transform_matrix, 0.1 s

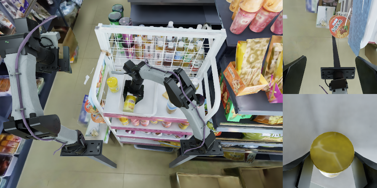R 269 64 38, -15 32 -94, -12 -95 -30, 63. L 274 352 331, 48 0 -88, -2 -100 -1, 87. Camera -158 -13 898, 48 1 -88, 0 -100 -2
right matrix: 0.982 -0.123 -0.146 0.269 -0.072 -0.945 0.318 0.064 -0.177 -0.302 -0.937 0.038; gripper: 0.063
left matrix: 0.878 -0.017 0.479 0.274 -0.018 -1.000 -0.003 0.352 0.479 -0.006 -0.878 0.331; gripper: 0.087

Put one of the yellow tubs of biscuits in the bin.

right matrix: 0.984 -0.114 -0.135 0.271 -0.066 -0.946 0.317 0.065 -0.163 -0.304 -0.939 0.041; gripper: 0.060
left matrix: 0.878 -0.017 0.478 0.274 -0.018 -1.000 -0.003 0.352 0.478 -0.006 -0.878 0.331
